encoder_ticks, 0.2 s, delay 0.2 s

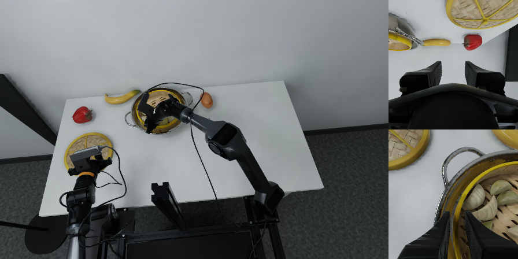R joints 44 134 -114 19 42 -36, 390 151 97, 20 55 -81, 94 -35 0, 19. L joints 9 27 -13 1 18 -5, 214 332 188, 85 17 -50, -21 98 -1, 36. Camera -142 -36 949, 49 -2 -87, -8 -100 -2
2548,3576,751,2267,2528,1635,19,2152,2360,1899,2061,2256,1989,36

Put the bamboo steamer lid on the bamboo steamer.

2475,3346,1024,2313,2473,1585,19,2235,2640,1763,2024,2265,2016,36
